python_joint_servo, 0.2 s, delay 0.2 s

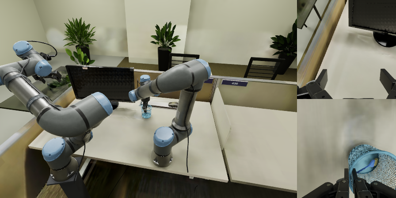R joints -63 -86 -132 -52 90 -45, 401 -249 94, 0 0 -100, 95 -32 0, 7. L joints -44 -54 -111 -84 70 41, 377 369 429, 49 0 -87, 0 -100 -1, 88. Camera -603 -123 921, 81 -12 -57, -15 -99 0
right.servo_j([-1.096, -1.507, -2.296, -0.908, 1.576, -0.782])
right.gripper.move(0.007)
left.servo_j([-0.774, -0.939, -1.931, -1.467, 1.216, 0.719])
left.gripper.move(0.088)

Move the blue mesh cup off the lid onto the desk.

right.servo_j([-1.095, -1.513, -2.301, -0.897, 1.575, -0.782])
right.gripper.move(0.040)
